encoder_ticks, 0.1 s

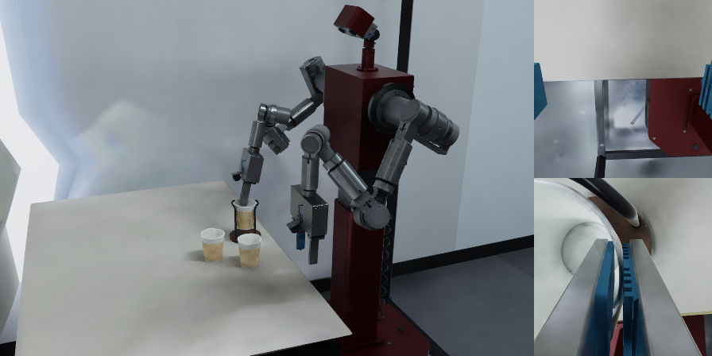R joints 155 -108 28 74 40 -106 -98, 402 -51 115, 25 8 -97, -14 -98 -12, 4. L joints -121 -77 110 -117 -35 137 -38, 366 383 133, 0 -3 -100, -1 -100 3, 74. Camera 946 1680 857, -32 -88 -34, -94 34 0
3808,822,2369,2890,2504,842,933,4,668,1176,3304,721,1649,3607,1614,74

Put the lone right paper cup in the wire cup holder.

3790,827,2355,2885,2494,863,930,2,668,1176,3304,721,1649,3607,1614,74
